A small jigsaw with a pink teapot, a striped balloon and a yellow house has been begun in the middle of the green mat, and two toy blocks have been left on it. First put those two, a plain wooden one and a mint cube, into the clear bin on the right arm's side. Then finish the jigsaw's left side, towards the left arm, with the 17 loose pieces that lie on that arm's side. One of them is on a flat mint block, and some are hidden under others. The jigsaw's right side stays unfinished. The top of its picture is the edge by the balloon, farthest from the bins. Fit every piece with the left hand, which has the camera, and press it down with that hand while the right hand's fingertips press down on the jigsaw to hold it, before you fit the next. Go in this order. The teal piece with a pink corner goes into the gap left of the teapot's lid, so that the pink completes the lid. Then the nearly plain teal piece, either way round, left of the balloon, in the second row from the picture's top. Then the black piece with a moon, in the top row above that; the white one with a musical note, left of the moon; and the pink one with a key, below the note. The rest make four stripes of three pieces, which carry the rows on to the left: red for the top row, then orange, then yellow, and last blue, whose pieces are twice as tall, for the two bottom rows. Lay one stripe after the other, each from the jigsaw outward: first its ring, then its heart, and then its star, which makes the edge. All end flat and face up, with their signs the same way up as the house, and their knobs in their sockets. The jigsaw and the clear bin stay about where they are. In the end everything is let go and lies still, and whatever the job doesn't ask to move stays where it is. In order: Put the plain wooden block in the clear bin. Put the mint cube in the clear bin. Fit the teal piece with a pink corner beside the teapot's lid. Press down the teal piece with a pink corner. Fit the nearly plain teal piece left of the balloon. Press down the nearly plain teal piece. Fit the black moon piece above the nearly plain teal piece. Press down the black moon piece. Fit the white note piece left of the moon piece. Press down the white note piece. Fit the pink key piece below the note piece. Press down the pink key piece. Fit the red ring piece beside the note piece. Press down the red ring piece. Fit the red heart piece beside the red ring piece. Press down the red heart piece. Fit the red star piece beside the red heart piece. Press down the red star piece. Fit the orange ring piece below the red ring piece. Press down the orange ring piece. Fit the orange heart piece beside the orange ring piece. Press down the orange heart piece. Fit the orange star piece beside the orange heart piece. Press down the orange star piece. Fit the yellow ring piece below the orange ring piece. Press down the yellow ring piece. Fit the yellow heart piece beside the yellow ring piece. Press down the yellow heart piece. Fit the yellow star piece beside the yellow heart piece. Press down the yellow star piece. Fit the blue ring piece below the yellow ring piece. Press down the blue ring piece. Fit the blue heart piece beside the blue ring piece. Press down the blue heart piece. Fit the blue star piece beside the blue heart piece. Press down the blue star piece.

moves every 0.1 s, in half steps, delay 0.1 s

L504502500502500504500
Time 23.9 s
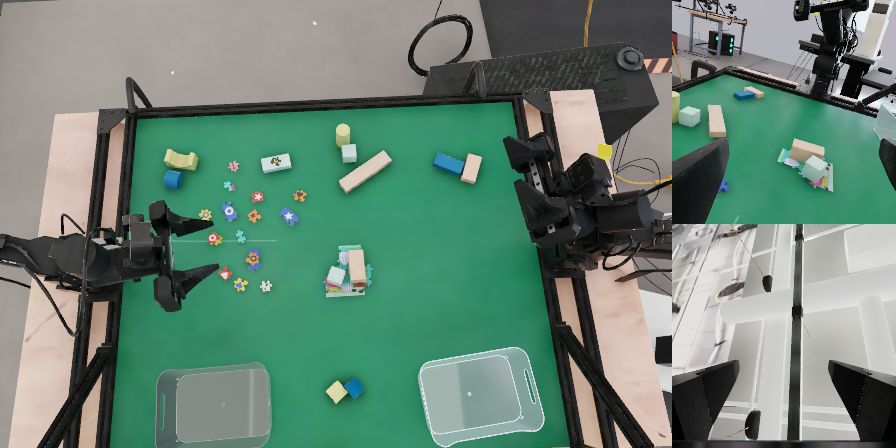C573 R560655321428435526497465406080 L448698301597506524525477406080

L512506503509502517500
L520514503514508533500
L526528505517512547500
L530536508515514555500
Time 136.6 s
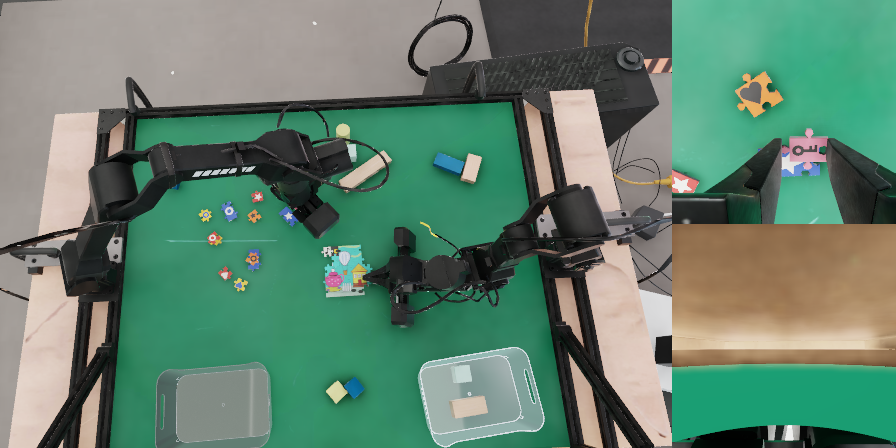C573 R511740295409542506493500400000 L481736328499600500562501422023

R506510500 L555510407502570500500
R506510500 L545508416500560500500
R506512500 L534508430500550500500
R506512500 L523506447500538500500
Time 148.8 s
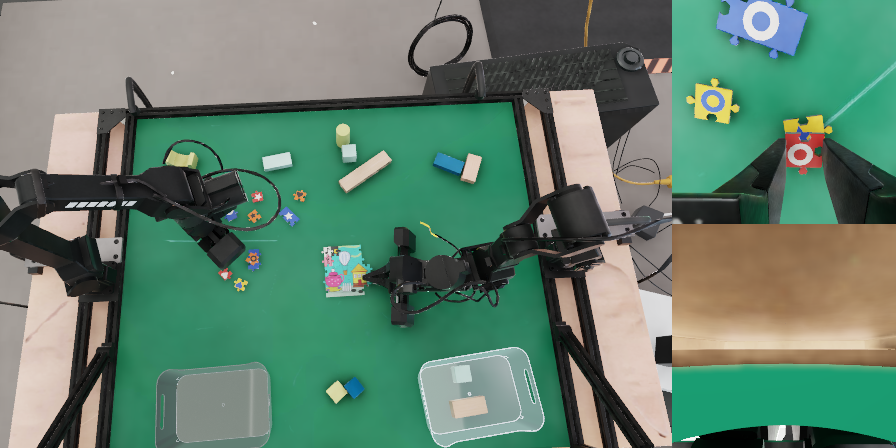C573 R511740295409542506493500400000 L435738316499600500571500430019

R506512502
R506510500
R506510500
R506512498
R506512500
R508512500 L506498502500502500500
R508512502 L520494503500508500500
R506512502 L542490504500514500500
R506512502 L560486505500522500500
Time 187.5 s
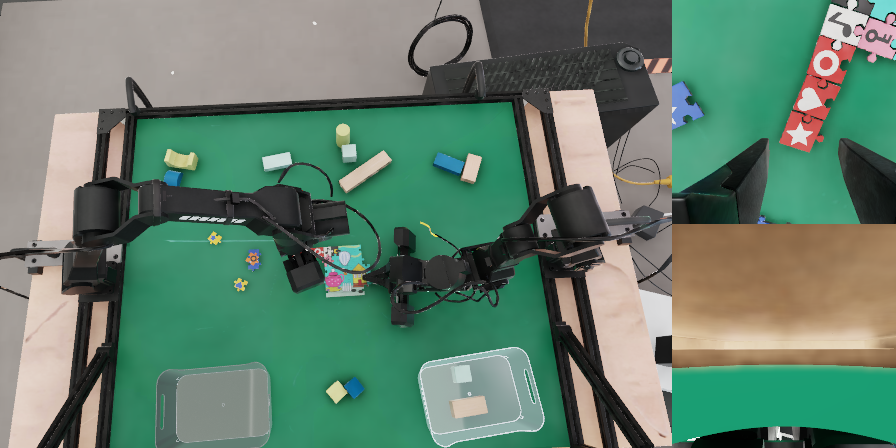C573 R511740295409542506493500400000 L478737307499600500528501404037

R508512500 L500500500502568500500
R506512500 L500502498500522500500
R506512502
R508512502
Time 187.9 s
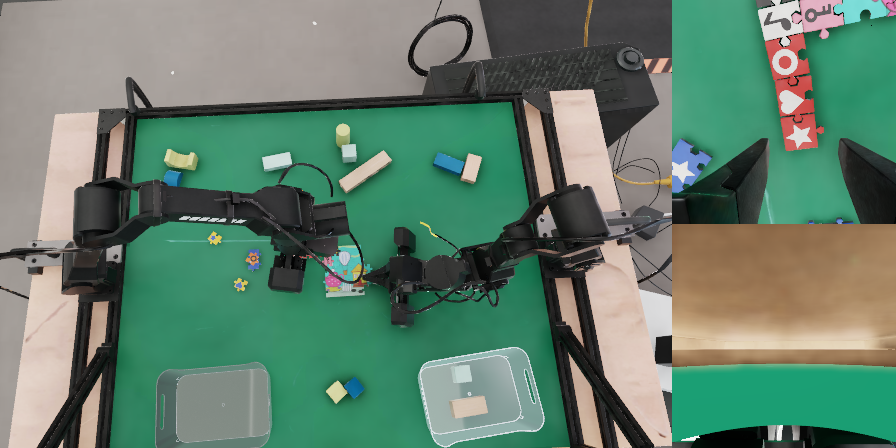C573 R511740295409542506493500400000 L478738307499600501489501401037

R506510500
R506510500
R508512502
R508512502
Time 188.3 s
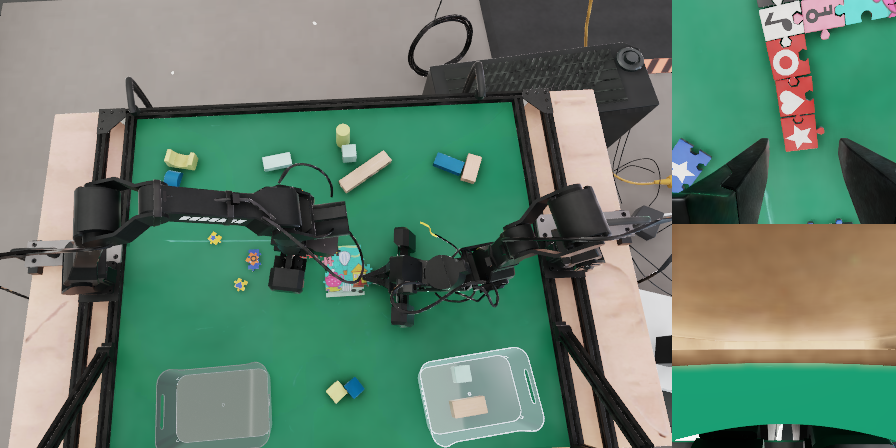C573 R511740295410542506493500400000 L478738307499600501489501401037

R508512500 L490500499500506500500
R506510500 L468500498500520500500
R506512502 L438500493502538500500
R506512502 L418504490502550500500
R506512500 L411508487502552500500
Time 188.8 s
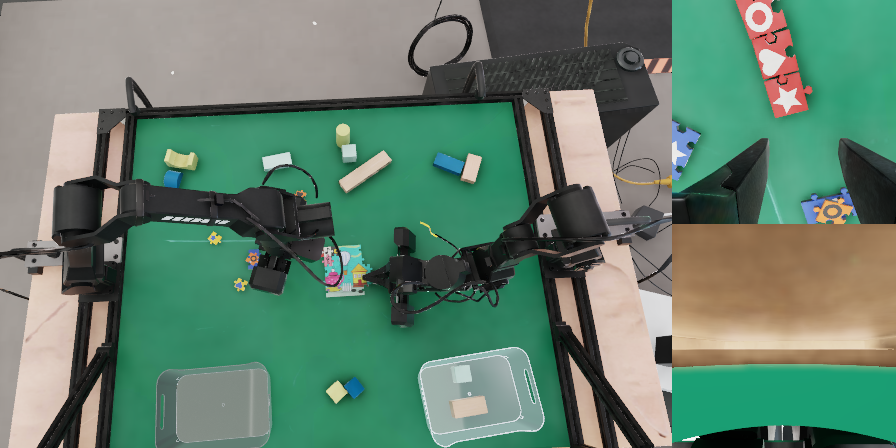C573 R511740295409542506493500400000 L469737307499600501472501404037

R508512500 L421510488502546500500
R506510500 L446508493500530500500
R506512500 L478502499500512498500
R506512500
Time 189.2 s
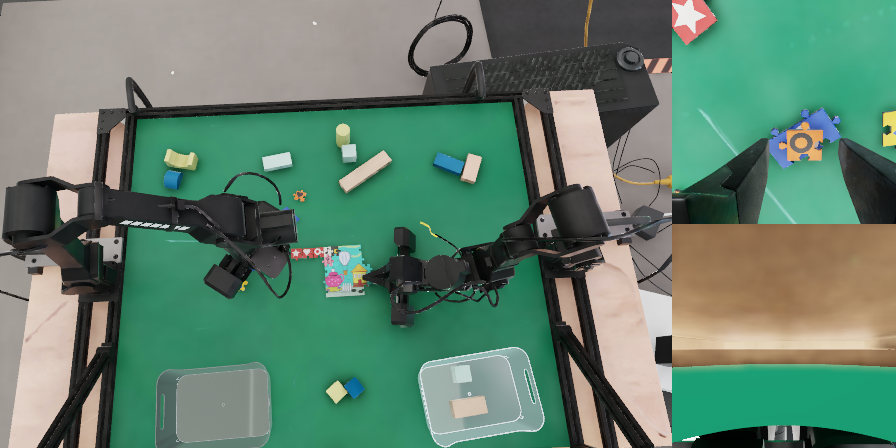C573 R511740295409542506493500400000 L456739305500600501447500415037

R508512502
R508512500
R506512500
R506510500
R506510500
R508512500
R506512500
R506512502
R506510500 L500504500500500500496
R508510500 L500508500
